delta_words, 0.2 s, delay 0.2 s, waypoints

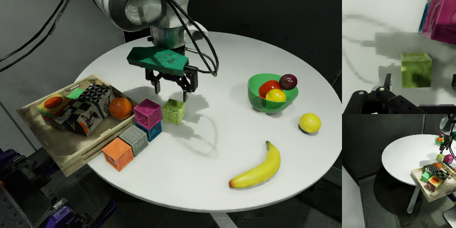R -9 392 490, 0 100 0, -90 0 44, 86. Camera 492, -2 69 73, 100 3 0

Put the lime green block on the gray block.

R right 5 down 24 away 11 tipaway 0 open 1
